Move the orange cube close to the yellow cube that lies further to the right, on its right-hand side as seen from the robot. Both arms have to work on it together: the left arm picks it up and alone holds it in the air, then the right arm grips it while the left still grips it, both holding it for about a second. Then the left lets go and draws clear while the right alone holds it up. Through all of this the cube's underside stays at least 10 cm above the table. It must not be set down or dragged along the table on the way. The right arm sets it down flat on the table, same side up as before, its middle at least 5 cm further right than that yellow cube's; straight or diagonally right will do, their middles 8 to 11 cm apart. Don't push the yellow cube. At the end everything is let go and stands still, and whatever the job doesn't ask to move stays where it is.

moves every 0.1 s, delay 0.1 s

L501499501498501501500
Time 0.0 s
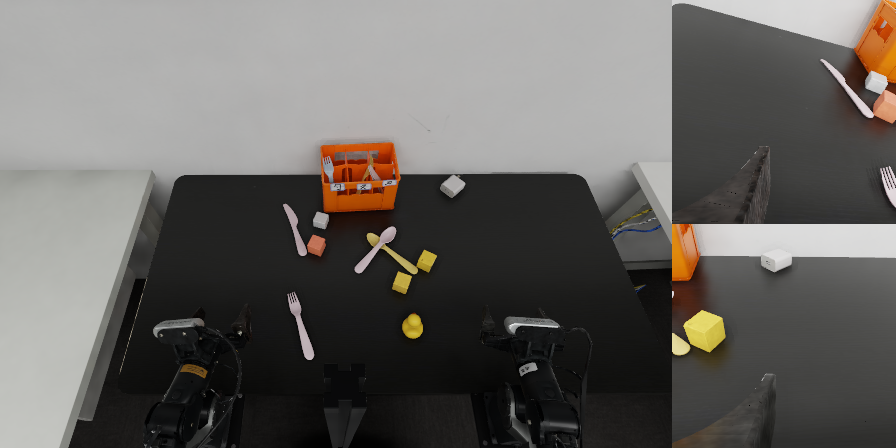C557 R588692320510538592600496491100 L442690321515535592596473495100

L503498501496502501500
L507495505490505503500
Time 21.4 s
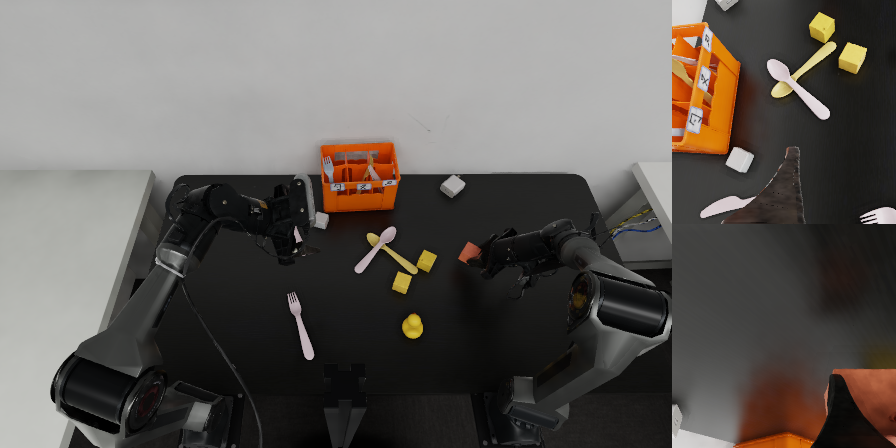C557 R582708359458586529440498420030 L489657346560576524510523403069

R500508499
R499513499
R500513499
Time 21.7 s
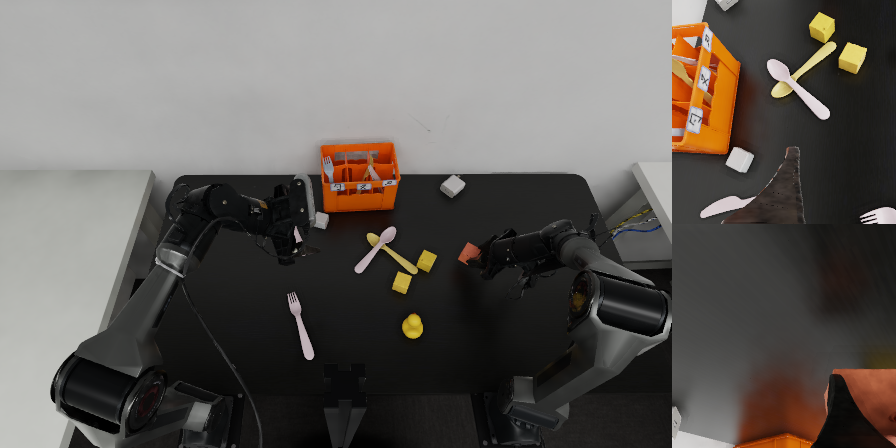C557 R582709359458586529440498420030 L489657346560576524510523403069

R500512500
R500510501
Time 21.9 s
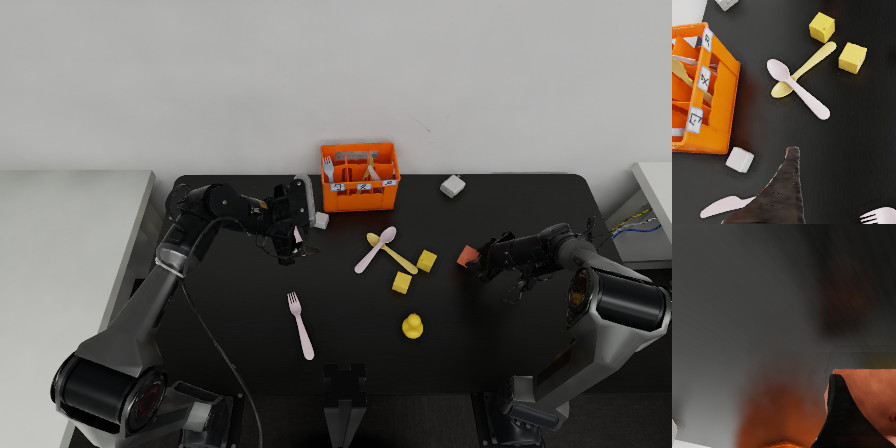C557 R582712359458586529440498420030 L489657346560576524510523403069

R500510501
R500509500
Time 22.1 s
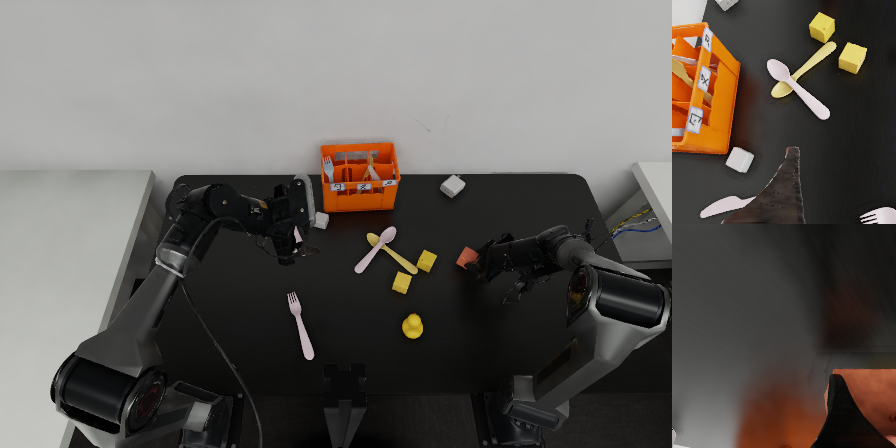C557 R582713359458586529440498420030 L489657346560576524510523403069

R499509500
R499509500
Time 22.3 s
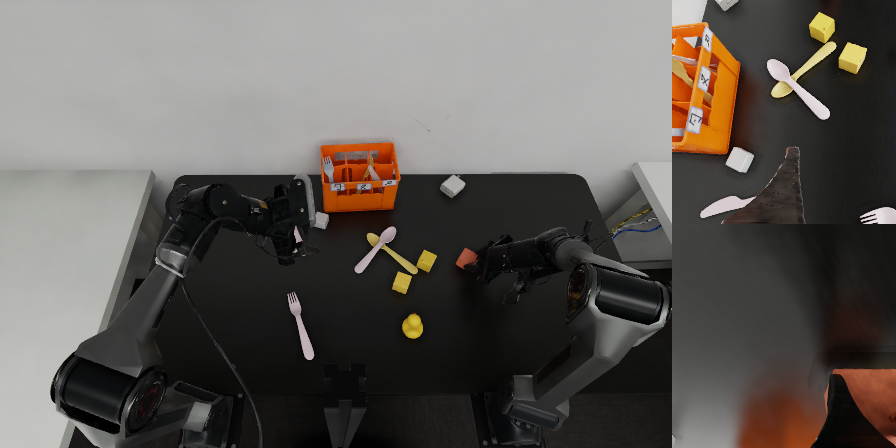C557 R582715359458586529440498420030 L489657346560576524510523403069

R499507500
R499504500
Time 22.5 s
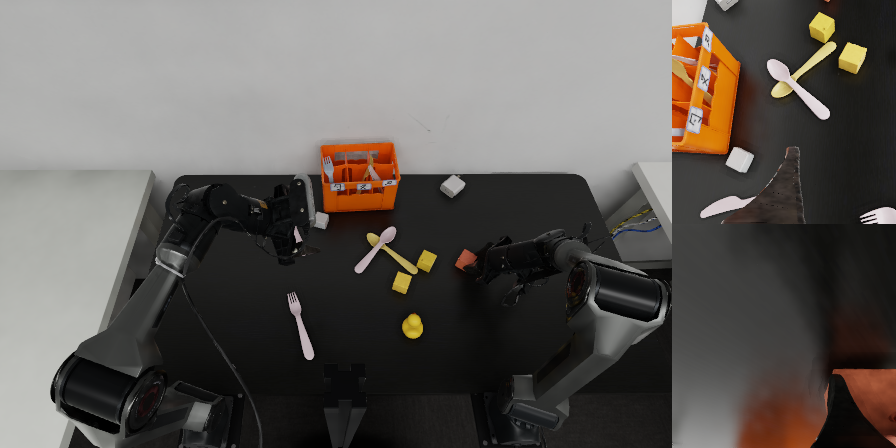C557 R582716359458586529440498420030 L489657346560576524510523403069

hold
hold
